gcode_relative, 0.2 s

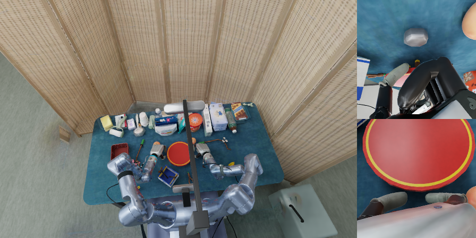R 404 -103 46, 1 64 -77, 100 -1 1, 26, tips -9 93 118, -23 121 144, -32 80 99, -43 85 79, -59 88 69. L 415 107 48, -5 -64 -77, 99 -12 3, 26, tips 14 93 119, 34 122 143, 27 81 76, 46 85 70, 60 86 57. Camera -117 35 1324, 54 -3 -84, -8 -100 -2

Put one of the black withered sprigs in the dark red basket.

T1 G91 G1 X0.5 Y-5.1 Z1.5 A0.0 B0.0 C0.0 S25.1
T2 G91 G1 X0.4 Y4.5 Z0.6 A0.0 B0.0 C0.0 S24.5
